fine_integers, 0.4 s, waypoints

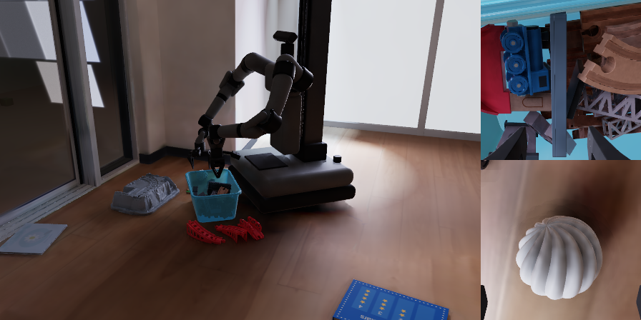R 361 -338 78, 1 18 -98, 89 -46 -8, 89. L 366 -4 161, -2 4 -100, 24 97 3, 36. Base. Camera 889 1773 908, -32 -88 -34, -94 34 0
36102,-33839,7847,-25532,-15450,-1528,8861,36639,-399,16115,-3792,-30957,-541,3570,0,0,0

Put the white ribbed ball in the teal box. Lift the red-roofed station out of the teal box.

35991,-33342,3694,-25529,-15438,-1475,8982,36596,-19,11614,-3722,-30392,-865,3606,0,0,0
